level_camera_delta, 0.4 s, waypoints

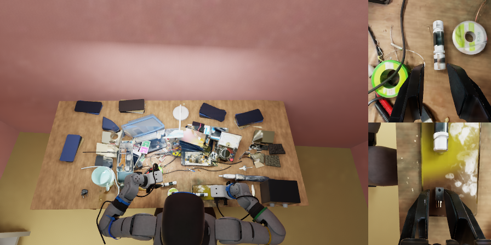R 178 1074 126, -40 92 -2, -1 2 100, 17. L -100 1046 181, 61 78 9, 17 -1 -99, 26. Camera 1092, 1 90 43, 100 -1 0

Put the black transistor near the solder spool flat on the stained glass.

R500500500500500500499 L516533494500501501499
